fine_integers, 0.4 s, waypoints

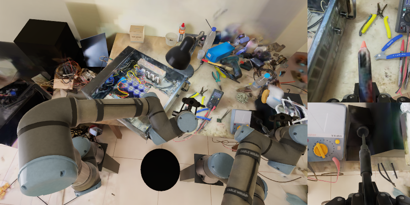R 177 -629 180, 27 -28 -92, 0 -96 29, 15. L 240 -168 185, 47 -12 -88, -25 -97 -1, 22. Camera -131 -17 1011, 47 3 -88, 11 -99 2
17692,-62907,18003,28192,559,3835,1541,24007,-16803,18467,29647,-3811,7651,2241

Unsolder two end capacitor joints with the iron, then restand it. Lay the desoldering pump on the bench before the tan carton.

17246,-62787,18389,28183,555,3854,0,23739,-16789,19116,29625,-3785,7681,0
